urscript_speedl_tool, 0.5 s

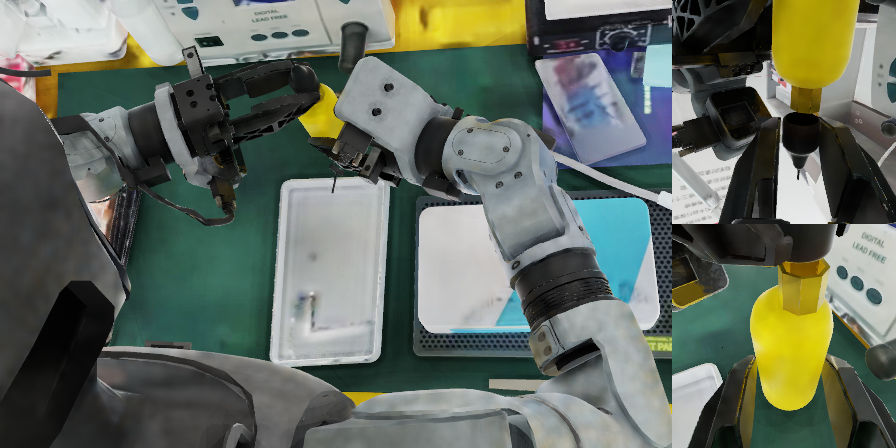R -160 649 303, -84 32 43, 46 1 89, 34. L -166 578 304, 93 15 33, -33 1 94, 20. Camera 698, -22 93 30, 97 23 0

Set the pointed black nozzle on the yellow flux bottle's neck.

speedl(in_tool([0.000, 0.000, 0.000, -0.01, 0.00, 0.00]), a=5) # right
rq_move(255) # right
speedl(in_tool([0.016, 0.000, 0.004, 0.00, 0.00, 0.00]), a=5) # left
rq_move(255) # left
